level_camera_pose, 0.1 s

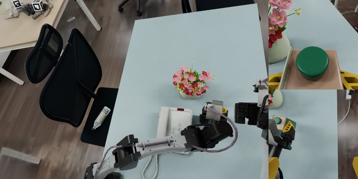R 190 656 234, 7 88 47, 98 2 -18, 94. L 86 846 340, 34 39 86, 93 -4 -36, 42. Camera 974, -28 82 49, 95 33 0
R548664308507588547598502482094 L522711335534539586593496464042

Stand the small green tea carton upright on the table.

R548664309507588547598502482094 L522720335534542584593500462035
